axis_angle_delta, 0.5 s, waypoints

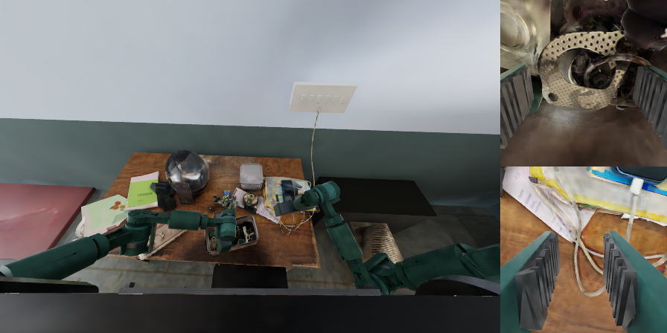R 372 -174 158, 26 6 -96, 21 -98 0, 28. L 262 157 45, -8 27 -96, -95 -32 -1, 66. Base. Camera 61 -1 904, 61 0 -79, 1 -100 0

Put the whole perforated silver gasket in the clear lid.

right position: 0.0 0.0 0.0; rotation: -0.70 -0.71 -0.06 0.1; gripper: 2.7
left position: -0.1 0.0 -0.2; rotation: 0.34 0.94 0.06 0.1; gripper: 6.7
base: 0.0 0.0 0.0
